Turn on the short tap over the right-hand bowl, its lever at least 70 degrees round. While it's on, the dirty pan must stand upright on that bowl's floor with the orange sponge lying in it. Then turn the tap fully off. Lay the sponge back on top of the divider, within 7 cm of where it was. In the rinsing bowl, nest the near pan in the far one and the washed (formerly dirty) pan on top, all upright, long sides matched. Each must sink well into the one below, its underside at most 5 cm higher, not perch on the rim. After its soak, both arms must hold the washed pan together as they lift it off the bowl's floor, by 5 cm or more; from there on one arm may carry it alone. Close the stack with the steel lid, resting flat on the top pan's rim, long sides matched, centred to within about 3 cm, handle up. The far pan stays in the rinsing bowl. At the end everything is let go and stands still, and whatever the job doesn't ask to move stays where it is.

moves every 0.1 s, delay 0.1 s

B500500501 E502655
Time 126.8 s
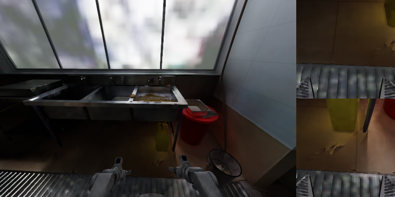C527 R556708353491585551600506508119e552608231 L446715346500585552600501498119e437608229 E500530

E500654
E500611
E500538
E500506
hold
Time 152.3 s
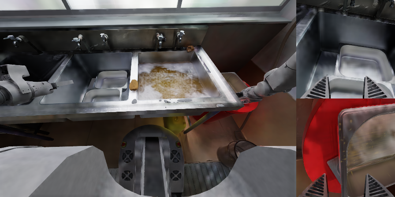C556 R685647348552580530493469595066e611504297 L376597342503558582599485507061e388547194 E500557

R506510504 L501499501e496485497
R506513504 Le496484497
R506514503
R507514502
R507513502
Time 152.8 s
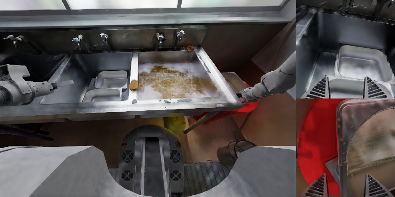C556 R688652351553579531493468595066e612510297 L377596342504557582599485506061e387545193 E500557

R506512502
R503509501
R503509501
R503509502 Le498493500
R503509502e496511504 Le498493500
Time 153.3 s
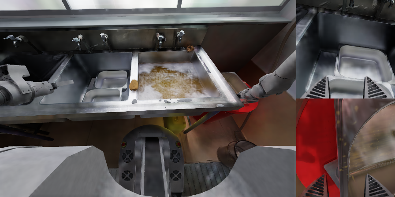C556 R691657353553579530493468595066e613516296 L377596342504557582599485506061e387544193 E500557

R503508501e495510505
R502507502
R502506502
R502506501
R501506501
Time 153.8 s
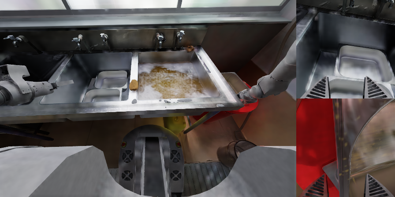C556 R693659354553579530493469595066e612520297 L377596342504557582599485506061e387543193 E500557

R501506501
R501505501
R501505500
R500504500e496505504
R500504500e495505505
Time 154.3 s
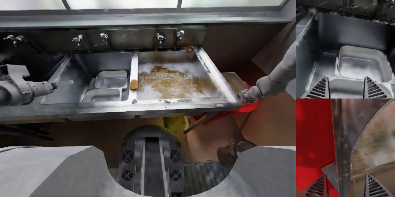C556 R694661354553579530493469595066e613524297 L377596342504557582599485506061e387542193 E500557

R499504502
R500503502
R501502501
R500503500
R500503500
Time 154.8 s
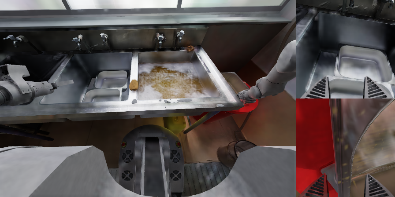C556 R695662355553579530493469595066e612525298 L377596342504557582599485506061e387542193 E500557

R500504501
R500504501
R499504500
R499503500
R500503500
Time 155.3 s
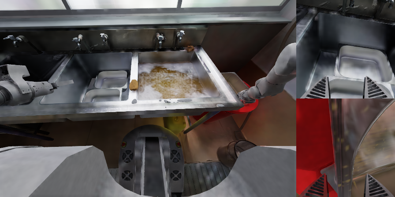C556 R695664356553579530493469595066e612527297 L377596342504557582599485506061e387542193 E500557

R500503500
R499502500e496502504
R498502500e496501504
R496502502
R498500501
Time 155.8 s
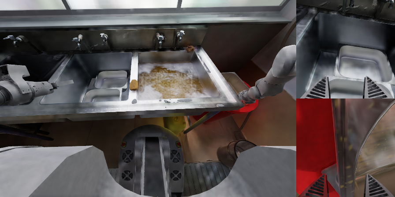C556 R696664355553580530494469595066e611528298 L377596342504557582599485506061e387542193 E500557

R498500501
hold
R499500501500500500460
R499500501500500500460
R500499500500500500460
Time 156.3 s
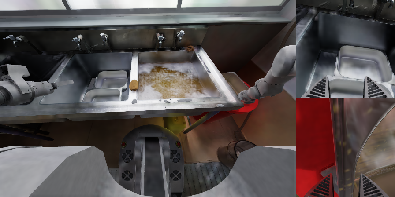C556 R695665356552580530493469595046e611528298 L377596342504557582599485506061e387542193 E500557

R501500500500500500476
R500500500500500500477
R500500500500500500477
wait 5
R501477499
R501454499
R500440504501498500490
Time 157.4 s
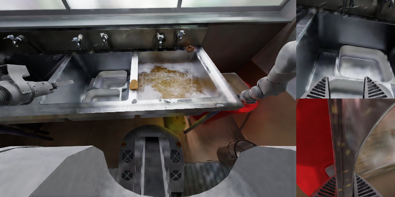C556 R696660352552580528494471595024e611523298 L377596342504557582599485506061e387542193 E500557

R497439507502497501490
R498441498502496501490
R499442493503494500490
R500445487502493500490
R500447484502492501490
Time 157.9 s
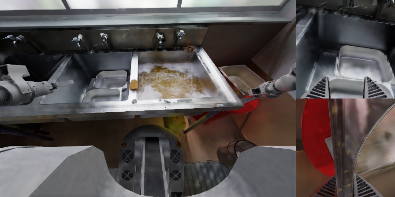C556 R697633347550580532487471595024e608497297 L377596342504557582599485506061e387542193 E500557

R500447483502491501490
R500448482502492500490
R499449482502492500490
R499448482502491501490
R495447486502489501490
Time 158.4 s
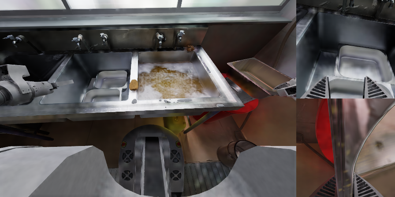C556 R698610335545581538475471592024e606479290 L377596342504557582599485506061e387542193 E500557

R491446490503487500490
R483448500503485500490
R477450507502483501490
R472455514502481501490e495473470
R472458517502481500490e498474465
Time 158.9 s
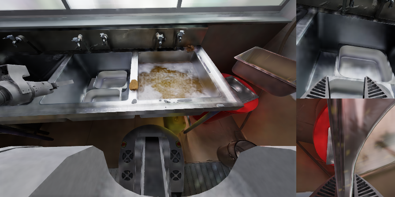C556 R691584329531581549450470581024e602465281 L377596342504557582599485506061e387542193 E500557

R484471516503489499490
R496485511503497499490
R499495505
R499497503
R499497503
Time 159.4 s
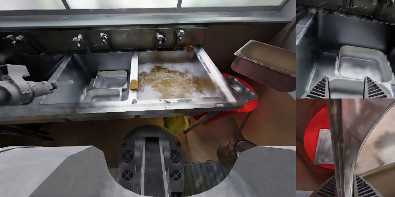C556 R686576332525580554441469574024e601459273 L377596342504557582599485506061e387542193 E500557

R499497504
R499498503
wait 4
B505506500
B508510498
B511513497
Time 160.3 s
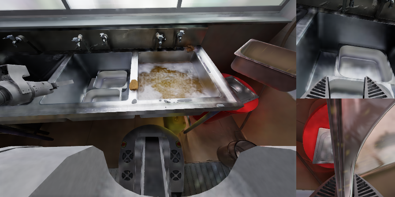C556 R685575333525580555440468574024e601459273 L376596342504557582599485506061e386542193 E500557

B513516497
B514517496
B515517496
B515517496
B515517496
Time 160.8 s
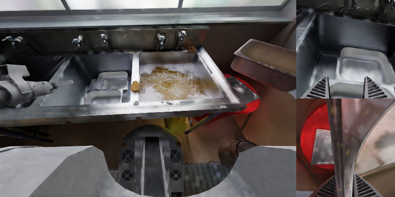C556 R690578335525580554441468574024e605462276 L381599347504557582599485506061e390545197 E500557

B515517496
B515517496
B515517496
B515517496
B515517496
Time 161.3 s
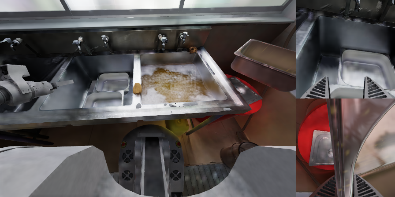C556 R693581336526580554441468574024e608464277 L384602348504557582599485505061e393548199 E500557

B515517496
B515517496
B515517496
B515517496
B515517496
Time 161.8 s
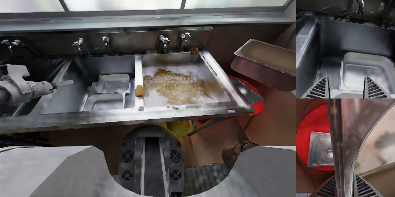C556 R689578338526580554441468574024e604462279 L380599350504557582599485505061e389545201 E500557

B515517496
B515517496
B515517496
B514517496
B514517496
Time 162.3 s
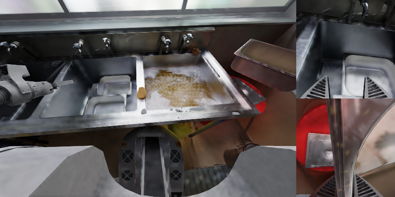C556 R686576342524580555439468572024e603460280 L377597344502557582598485509061e391543195 E500557

B514517496
B511513498
B508509499
B505506499
B503504499
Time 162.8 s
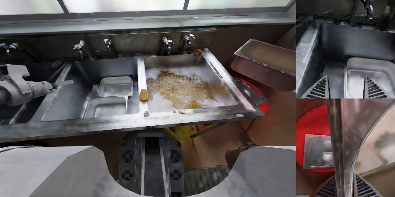C556 R691581334525580555440468574024e606464275 L382602344504557582599485506061e392547195 E500557

hold
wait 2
L503517499495501498500e495499508
L508561490484502496500e484496526
L512604473471504496500e476492545
L506617452463506498500e474488557
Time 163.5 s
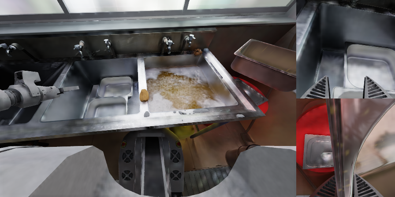C556 R691581334525580555440468574024e607464275 L384620339508570571598482507061e388546201 E500557

L494598441464506502500e480486555
L487558455476503504500e488489538
L492519483491501503500e496494516
L497502498
hold
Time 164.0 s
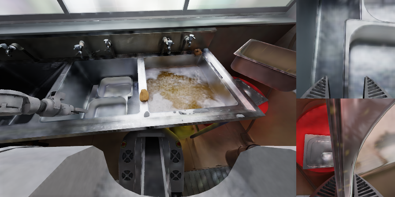C556 R691581334525580555440468574024e607464275 L383654319509593536599487509061e381542219 E500557

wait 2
L501505501500500499494
L502511503500500498494
L502512506e497488511
L502511509501500498500e496486512
L503514504
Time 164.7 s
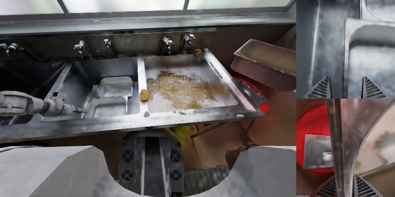C556 R691581334525580555440468574024e607464275 L384658321511593536598484509055e380540222 E500557

L501514504501501498500
L501511507
L501509507
L502507508501500499500
L501507508501500498500
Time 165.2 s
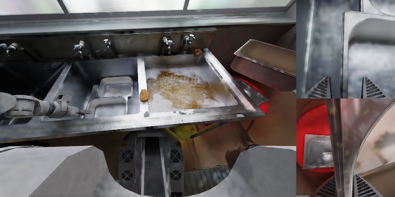C556 R691581334525580555440468574024e606464275 L385666321514592536598482508055e380540226 E500557

L500506507
L500505507502500499500
L501505507
L501505505
L501504506
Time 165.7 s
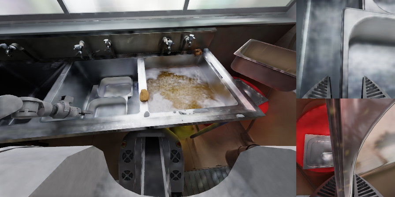C556 R691581334525580555440468574024e607464275 L386669323516592537598479508055e380540229 E500557

L501503505501500499500
L500502506
L500503505e501509500
L500502505e501510499
L502501505501500498500
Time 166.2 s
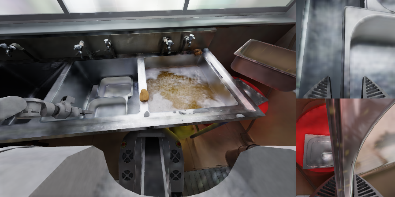C556 R691581334525580555440468574024e606464275 L386672324517591537598479508055e380542230 E500557

L502501503
L500501503
L500501504
L500501504
L500501504
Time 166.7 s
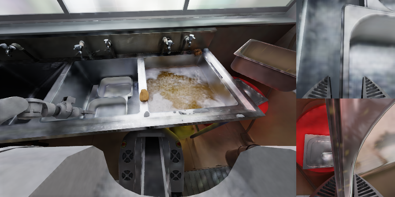C556 R691581334525580555440468574024e607464275 L387674325518591537597477508055e380544231 E500557

L500501504e501507499
L501501504e501508498
L503501503
L502501502500500499500
L501501501
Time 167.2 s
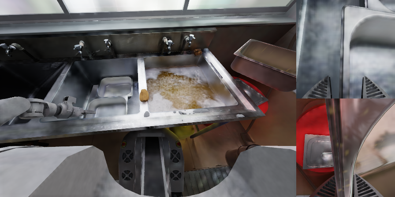C556 R691581334525580555440468574024e607464275 L387675326518591538597477508055e380546231 E500557

L500501502
L501502502501500499500
L500500503
L500499502
hold
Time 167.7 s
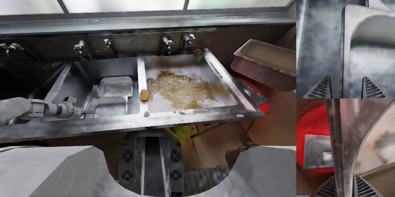C556 R691581334525580555440468574024e607464275 L387675326519591538597476508055e380546232 E500557

hold
L500500501500500500460
L500500501500500500460
L500499501500500500465
L500499501500500500477
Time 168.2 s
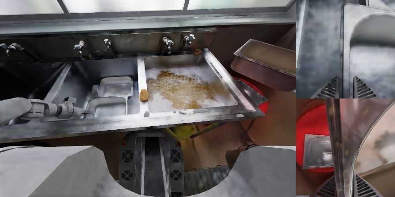C556 R691581334525580555440468574024e607464275 L387676326519591538597476508023e380546232 E500557

L500499501500500500478
L500499501500500500478
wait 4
L500495500
L500490500
L501483500
L502479501
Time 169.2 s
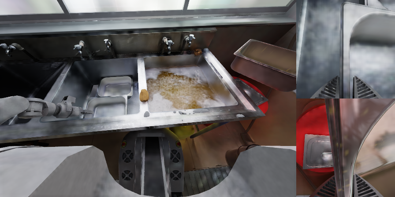C556 R691581334525580555440468574024e607464275 L386673326519591537597477508023e380545231 E500557

L504473501501500498490
L506467501501500497490
L510461501501500494490
L514458500501500492490
L516458499501501491490
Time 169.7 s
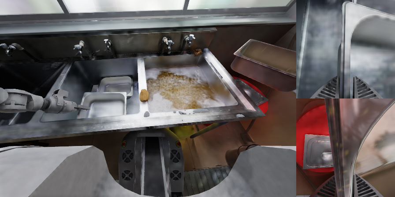C556 R691581334525580555440468574024e607464275 L388656327523589539596472508023e380540227 E500557

L516458498500501490490e498476498
L514458501499500493490e497473503
L510462503
L505480500
L502494499
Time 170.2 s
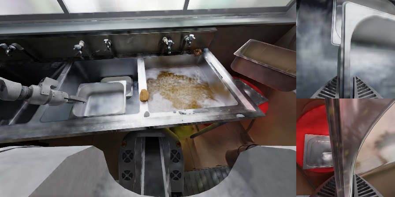C556 R691581334525580555440468574024e606464275 L394635329532586540592462508023e379532227 E500557

hold
hold
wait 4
L502500501e500501500
L502502503501500499490e500504501
L503505506e500508504
